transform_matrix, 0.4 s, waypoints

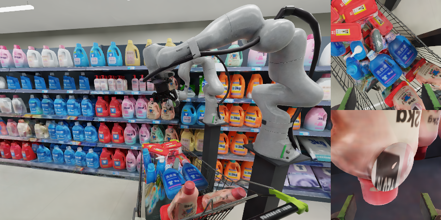R 351 -697 1189, 2 -100 -3, 100 2 -2, 87. L 544 34 1251, -34 -17 -93, -79 59 18, 88. Camera 734 706 1394, -24 -94 -23, -97 25 0
right matrix: -0.021 1.000 0.017 0.351 0.031 0.018 -0.999 -0.697 -0.999 -0.020 -0.031 1.189; gripper: 0.087
left matrix: -0.516 -0.788 -0.337 0.544 -0.789 0.590 -0.172 0.034 0.335 0.177 -0.926 1.251; gripper: 0.088

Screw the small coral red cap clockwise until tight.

right matrix: -0.005 0.997 0.073 0.341 0.068 0.073 -0.995 -0.734 -0.998 0.000 -0.068 1.185
left matrix: -0.516 -0.788 -0.337 0.544 -0.789 0.590 -0.172 0.034 0.334 0.178 -0.926 1.251; gripper: 0.087
